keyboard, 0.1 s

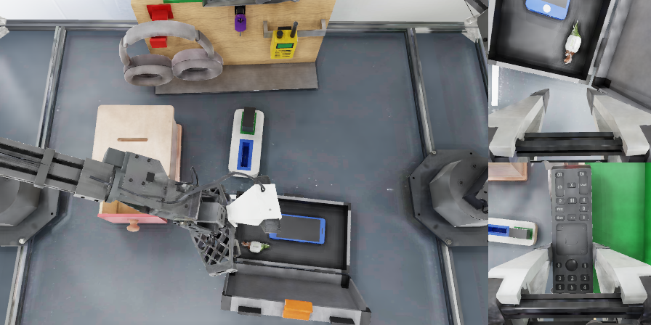R 31 515 471, -47 88 -3, -3 1 100, 41. L -27 704 72, 25 96 -13, 16 -17 -97, 42. Camera 792, 1 96 30, 100 -1 0

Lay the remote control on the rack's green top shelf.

R> f2 w10 x15 L> d3 f1 k1 e1 x5
